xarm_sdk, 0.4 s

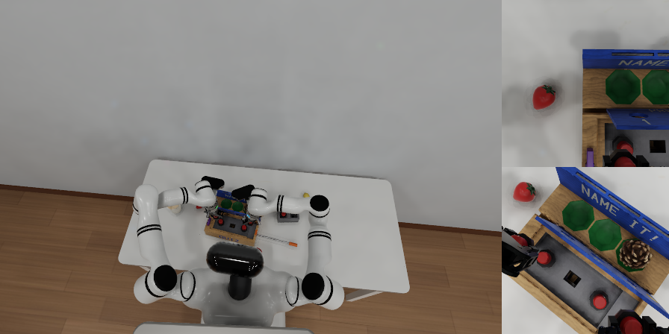R 330 -22 171, 12 8 -99, 41 -91 -2, 32. L 360 143 149, 11 -3 -99, -20 -98 1, 32. Camera -112 -28 1396, 51 1 -86, 4 -100 1
right.set_servo_cartesian([330.4, -22.3, 171.0, -178.7, -8.1, 24.3])
right.set_gripper_position(434)
left.set_servo_cartesian([359.5, 142.9, 148.7, 179.5, -6.3, -11.5])
left.set_gripper_position(435)

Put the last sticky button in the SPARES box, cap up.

right.set_servo_cartesian([334.3, -75.0, 173.9, -178.6, -7.6, 19.4])
right.set_gripper_position(294)
left.set_servo_cartesian([348.3, 91.3, 142.1, 179.8, -6.4, -12.2])
left.set_gripper_position(293)
